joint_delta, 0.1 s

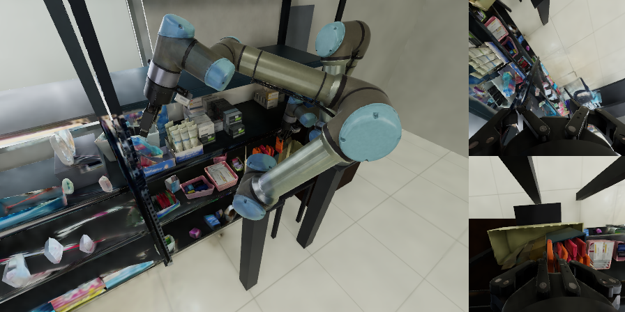R joints 83 -76 155 -179 -90 -2, 335 -181 -46, 17 -1 -99, 8 100 0, 20. L joints 130 -126 113 -103 -83 -16, 155 621 409, 24 38 -89, -85 53 0, 88. Camera -482 711 785, 65 -42 -64, -54 -84 1

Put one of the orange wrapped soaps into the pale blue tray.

R492451498577500491480
